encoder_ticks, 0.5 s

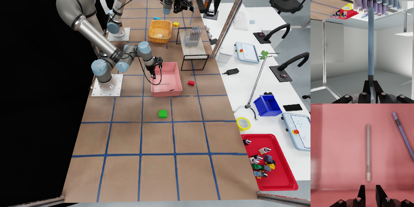R joints 69 -97 140 -145 -85 -22, 413 -361 102, 21 1 -98, 3 -100 0, 17. L joints -88 -119 -94 24 36 -172, 721 53 423, 61 -78 -9, 79 62 0, 7. Camera 420 -1111 979, 0 49 -87, 100 -1 -1
2838,940,3646,400,1079,1801,17,1051,696,974,2325,2457,86,7

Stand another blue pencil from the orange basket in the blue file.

2836,949,3656,379,1078,1799,17,1045,687,987,2325,2462,85,0
